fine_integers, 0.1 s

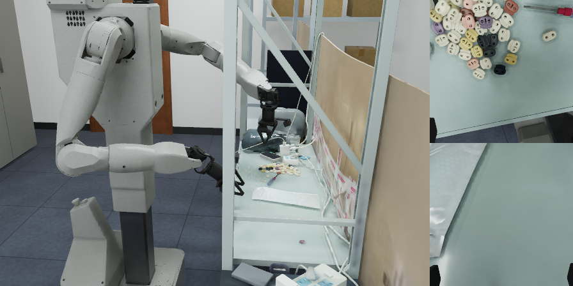R 499 -231 94, 83 0 -56, 1 -100 1, 89. L 603 156 161, 0 0 -100, -26 -97 0, 90. Base. Camera 544 -1617 782, -10 93 -34, 99 10 0
49939,-23123,9393,27745,146,14717,8936,60251,15593,16150,-31122,4140,10,8960,0,0,0

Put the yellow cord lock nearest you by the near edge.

49938,-23124,9400,27742,140,14715,8930,60257,15605,16146,-31110,4111,27,8616,0,0,0
